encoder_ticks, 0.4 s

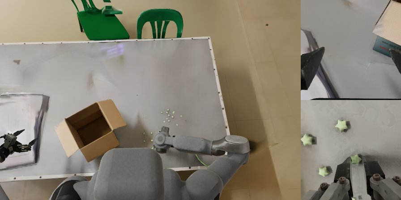R joints -16 47 -64 108 129 0 70, 287 -124 13, 8 -2 -100, -20 -98 0, 17. L joints 102 -45 -87 -86 -24 10 74, 305 582 274, 71 -38 -59, -49 -87 -3, 88. Camera -1 -36 1453, 39 -1 -92, 0 -100 1
1869,2581,1319,3281,3518,2051,2841,17,3210,1538,1054,1066,1770,2165,2885,88

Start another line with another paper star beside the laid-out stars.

1890,2573,1330,3298,3537,2036,2856,28,3210,1538,1054,1066,1770,2165,2885,88
